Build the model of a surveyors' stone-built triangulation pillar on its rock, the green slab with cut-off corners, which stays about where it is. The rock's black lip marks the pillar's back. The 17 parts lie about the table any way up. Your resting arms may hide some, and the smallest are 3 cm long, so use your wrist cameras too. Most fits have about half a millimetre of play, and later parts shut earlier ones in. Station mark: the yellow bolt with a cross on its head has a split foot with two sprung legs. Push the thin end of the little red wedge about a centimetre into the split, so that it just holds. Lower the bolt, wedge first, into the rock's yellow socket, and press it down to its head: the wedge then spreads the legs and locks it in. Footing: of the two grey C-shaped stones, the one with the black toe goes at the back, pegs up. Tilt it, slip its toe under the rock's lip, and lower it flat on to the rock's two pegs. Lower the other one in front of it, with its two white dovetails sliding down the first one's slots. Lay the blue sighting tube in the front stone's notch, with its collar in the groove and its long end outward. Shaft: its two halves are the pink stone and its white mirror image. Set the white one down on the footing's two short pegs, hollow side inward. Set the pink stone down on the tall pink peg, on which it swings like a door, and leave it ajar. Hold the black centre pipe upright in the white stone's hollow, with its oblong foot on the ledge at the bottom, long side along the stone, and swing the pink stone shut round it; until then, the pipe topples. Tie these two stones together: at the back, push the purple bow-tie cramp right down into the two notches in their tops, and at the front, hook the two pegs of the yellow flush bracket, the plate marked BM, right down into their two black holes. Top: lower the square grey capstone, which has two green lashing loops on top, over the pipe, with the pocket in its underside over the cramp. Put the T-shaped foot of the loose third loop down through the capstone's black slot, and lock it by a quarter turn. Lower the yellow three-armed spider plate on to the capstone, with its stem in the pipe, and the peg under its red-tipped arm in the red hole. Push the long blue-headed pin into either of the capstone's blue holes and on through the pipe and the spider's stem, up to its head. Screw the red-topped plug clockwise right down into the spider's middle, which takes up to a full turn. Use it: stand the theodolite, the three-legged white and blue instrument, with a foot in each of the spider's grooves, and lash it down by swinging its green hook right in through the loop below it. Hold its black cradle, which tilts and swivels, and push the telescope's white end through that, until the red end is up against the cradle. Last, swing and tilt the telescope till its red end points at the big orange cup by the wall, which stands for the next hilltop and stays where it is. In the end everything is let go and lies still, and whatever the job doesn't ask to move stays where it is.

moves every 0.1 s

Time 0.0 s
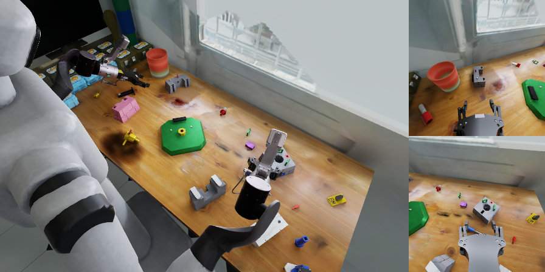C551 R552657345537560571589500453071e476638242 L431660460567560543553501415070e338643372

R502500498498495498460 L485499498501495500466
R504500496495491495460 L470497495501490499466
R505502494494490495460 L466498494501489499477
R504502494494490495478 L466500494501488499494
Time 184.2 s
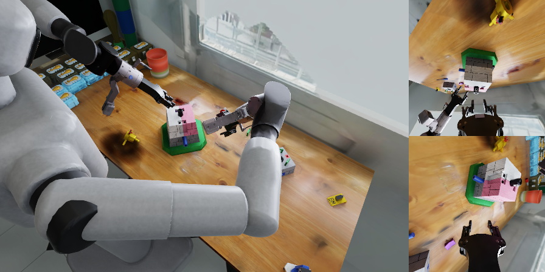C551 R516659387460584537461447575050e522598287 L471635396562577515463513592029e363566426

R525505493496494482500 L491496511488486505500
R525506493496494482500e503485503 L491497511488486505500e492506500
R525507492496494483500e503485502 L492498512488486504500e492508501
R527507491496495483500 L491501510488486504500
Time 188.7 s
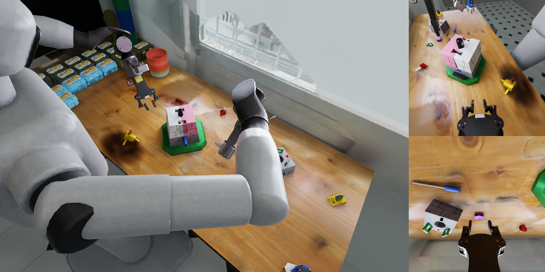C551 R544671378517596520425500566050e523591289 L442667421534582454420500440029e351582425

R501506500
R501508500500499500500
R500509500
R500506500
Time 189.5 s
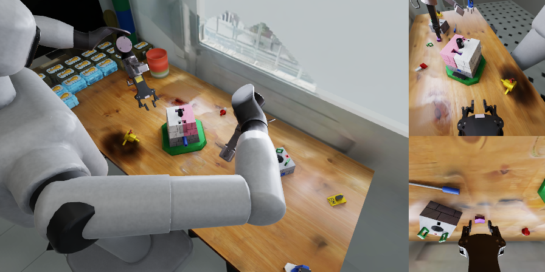C551 R545675378517596520424500565050e523593290 L442667421534582454420500440029e351582425

R501507502
R501507501
R500507501
R500508501
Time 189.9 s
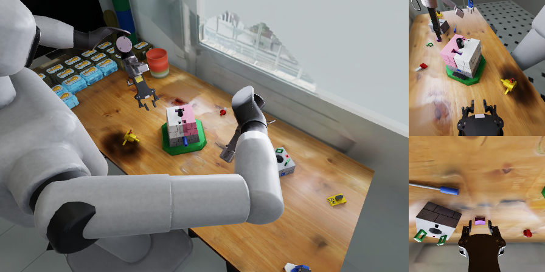C551 R545677379517596520424500565050e522593291 L442667421534582454420500440029e351582425

R500507501
R501507501
R501507502
R500507501
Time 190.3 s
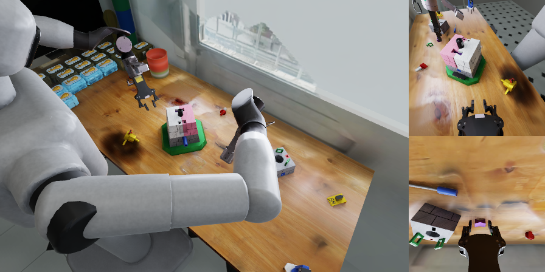C551 R546680379517596520424500565050e522594292 L442667421534582454420500440029e351582425

R500507501
R500508501
R500507501
R500505501
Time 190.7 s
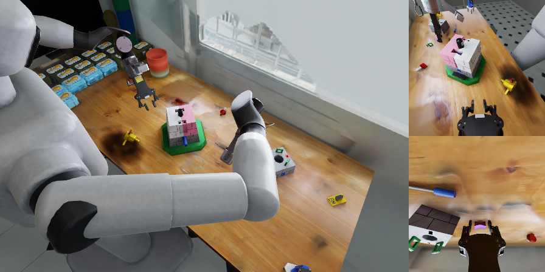C551 R546682380517596520424500565050e521595292 L442667421534582454420500440029e351582425

R500503501
R499503500
R499503500
R500504500
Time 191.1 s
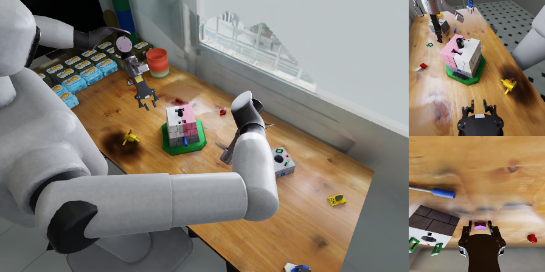C551 R546683380517596520424500565050e521595293 L442667421534582454420500440029e351582425

R500504500
R499504500e501496502
R500500500
R500500500
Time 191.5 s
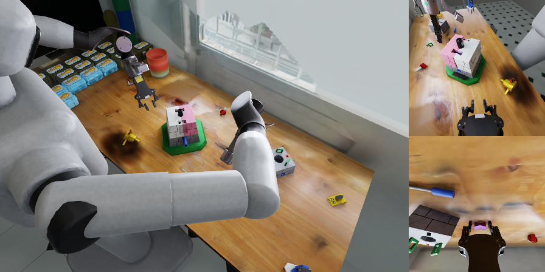C551 R546683380518596520424500565050e521594293 L442667421534582454420500440029e351582425

hold
hold
hold
hold
R499500499501500500460
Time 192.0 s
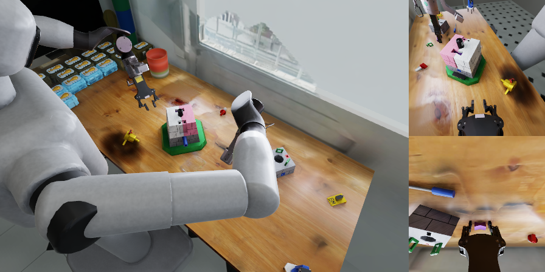C551 R546683380517596520424500565045e521594293 L442667421534582454420500440029e351582425

R499500498501499500460
R499500498500499500460
R499500499500500500467
R499500499500500500466
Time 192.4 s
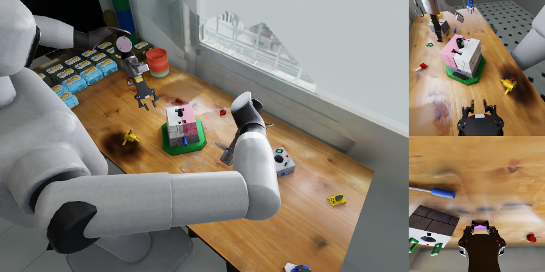C551 R546683380517596521424500565034e522594293 L442667421534582454420500440029e351582425

R500500499500500500466
hold
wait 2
R500478499
R499456499
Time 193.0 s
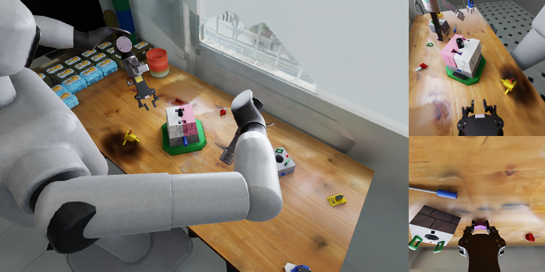C551 R545678378517597519424500565034e522593292 L442667421534582454420500440029e351582425

R494455506502505505490
R487468508504509510490
R485478507504512512490
R485480507504513512490
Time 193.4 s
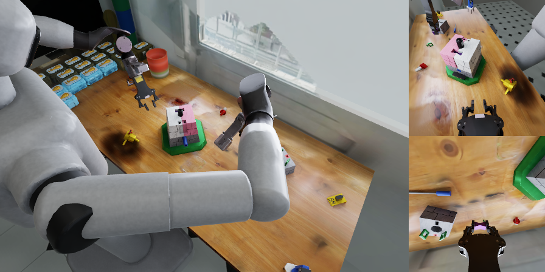C551 R539666381505597522435486574034e523588290 L442667421534582454420500440029e351582425

R484482508504512512490
R483483507504512513490
R483484507504513513490
R483484507504513513490
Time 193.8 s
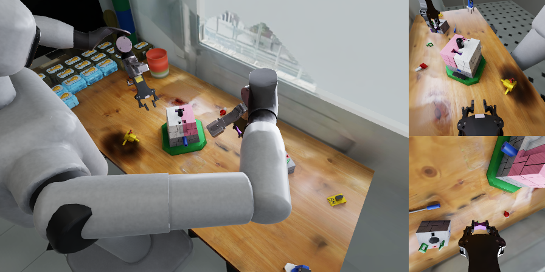C551 R531660384490596528454471584034e524587288 L442667421534582454420500440029e351582425

R482485507504512513490
R482486506503512513490e501493494
R482487506503512513490e502493493
R484486506503512512490
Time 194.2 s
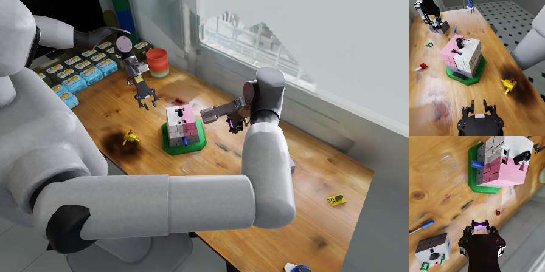C551 R524654386477591535476460589034e524586286 L442667421534582454420500440029e351582425

R482487506504513513490
R481487507504513514490
R481488506504512514490
R481488506504512513490
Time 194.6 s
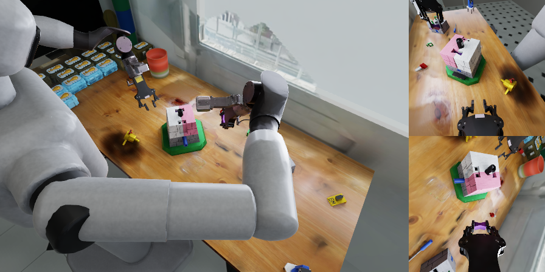C551 R516649389467583545502453588034e524587281 L442667421534582454420500440029e351582425

R481488506504512513490
R481489506504512514490
R481490506503512514490
R481490506503512513490
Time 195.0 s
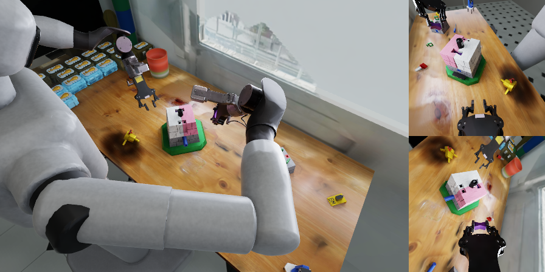C551 R508645392461574555527452584034e524590276 L442667421534582454420500440029e351582425

R480489506504512513490
R481490505504512514490
R481491505503512514490
R481492506503512513490
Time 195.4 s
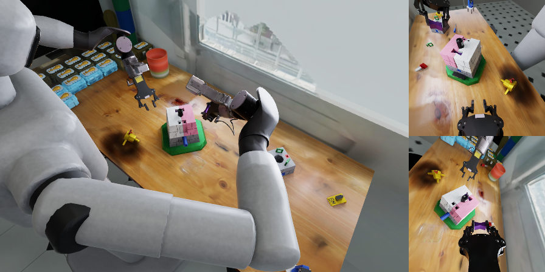C551 R501641394458562566551456574034e523592271 L442667421534582454420500440029e351582425

R480492506504512513490
R480492505503512514490
R480493504503512514490
R480492505504512513490
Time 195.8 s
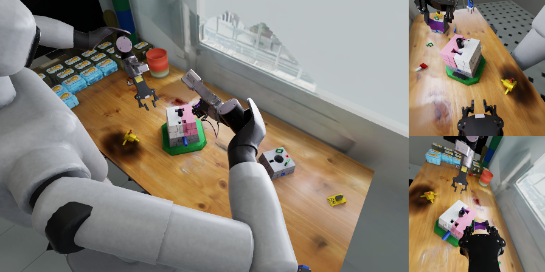C551 R493637397460550577571465560034e522596267 L442667421534582454420500440029e351582425

R480494505503512513490
R480494505503512514490
R479494505503512514490
R479495505503512514490
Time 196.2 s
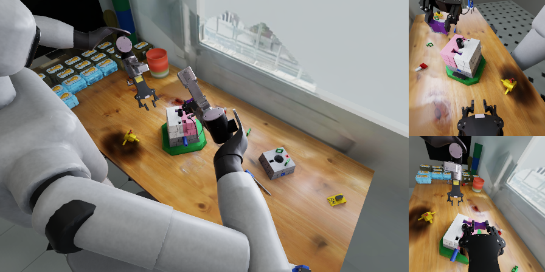C551 R486634400467539586587478544034e520600265 L442667421534582454420500440029e351582425

R479495505504512514490
R478496505504512514490
R477496505503511514490
R477497505503511514490
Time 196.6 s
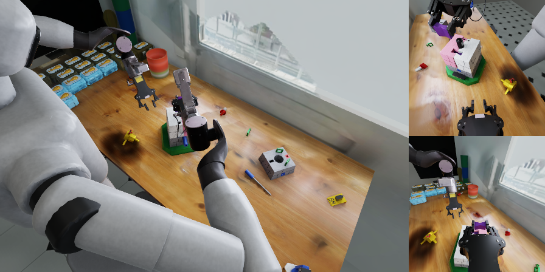C551 R479633402476529593596495526034e518606265 L442667421534582454420500440029e351582425

R485505503502506508490
R491514500501501503490e493515500
R499516500e494512499
R499513500
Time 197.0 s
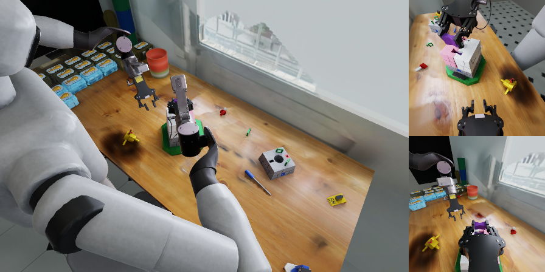C551 R476637402478527594597499523034e516612265 L442667421534582454420500440029e351582425

R500509501
R499508501
R499508500500501501490
R499507500
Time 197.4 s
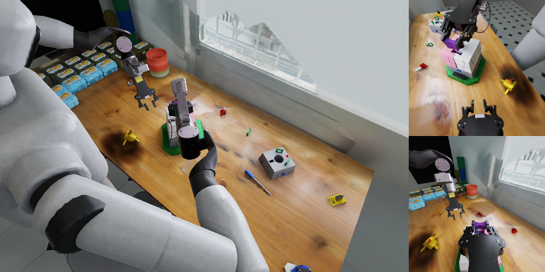C551 R476640402479526594597500522034e515613265 L442667421534582454420500440029e351582425

R499508500
R500506501
R500503500
hold
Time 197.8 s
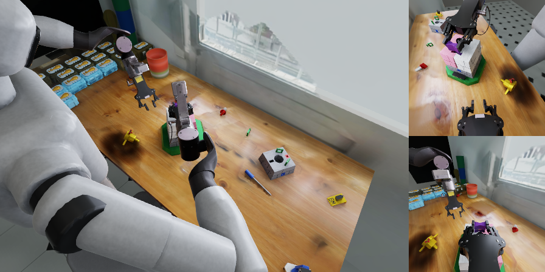C551 R476642403479527594598500522034e515614265 L442667421534582454420500440029e351582425

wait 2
R499502499501499500490
R499504498502498500490
R501507498
R502507499
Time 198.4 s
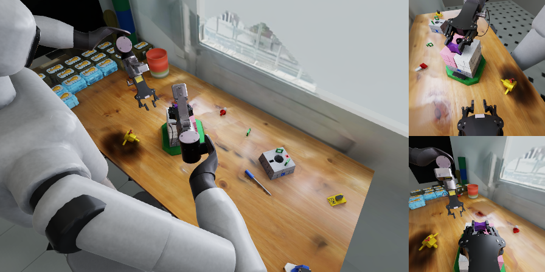C551 R476644402477525594597500523034e514614265 L442667421534582454420500440029e351582425

R501505499
R500505500
R499505500
R499505500
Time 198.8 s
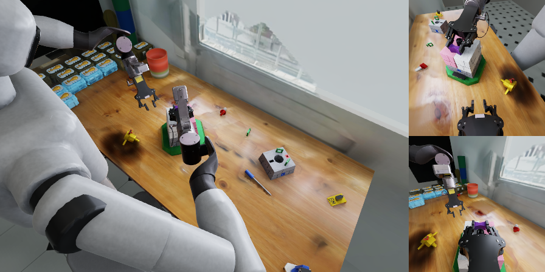C551 R476645402477525594597499523034e514614265 L442667421534582454420500440029e351582425

R500505500
R500504500
R500505500
R500505500
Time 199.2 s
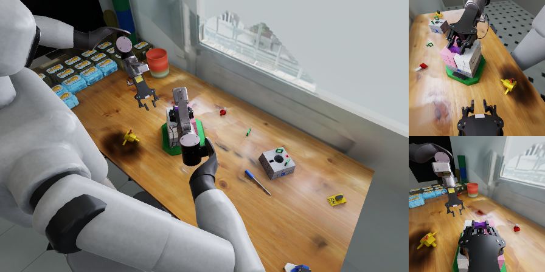C551 R476647402477525594597499523034e514615265 L442667421534582454420500440029e351582425

R500503500
R500502500
R500502500
R500502500
R500502500
R500502500
R500500500
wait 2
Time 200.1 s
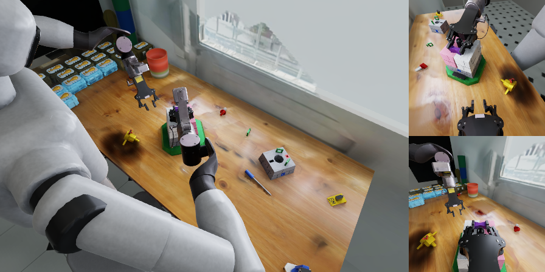C551 R476647402477525594597499524034e514615265 L442667421534582454420500440029e351582425

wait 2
R500500500500500500514 L500501485494500496500
R500500500500500500509 L500501470489500493500
R500500500500500500508 L498502473491500494500
R501486494 L498505476492500494500
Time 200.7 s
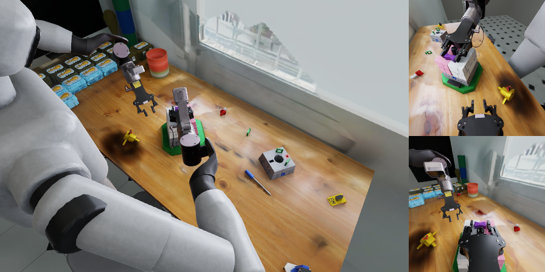C551 R476646401477525594597500524042e514614264 L443668412540573445420500440029e349584424

R503473487 L499508474491500493500
R505463485 L498511471490500494500
R517476484499504501500 L498507482493500497500
R528488483497508502500 L498504493
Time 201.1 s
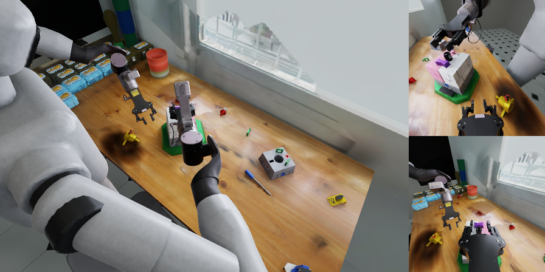C551 R480637395480526594598502520042e515608257 L442671404545564438420499440029e347587423

R532496483496510502500
R531498483495510502500
R532500482495510503500
R533500482495510503500
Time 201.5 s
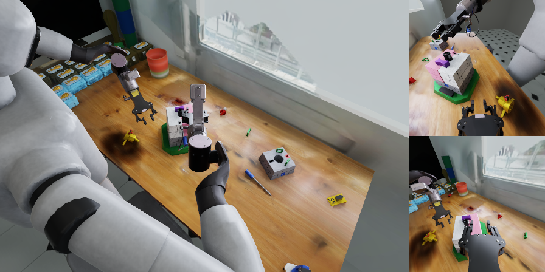C551 R493638388492533594600508506042e515602249 L442671404545564438420499440029e347588424

R533501482495510503500
R533501483495510502500e495490483
R533502483495510502500e494491484
R533503482495510503500
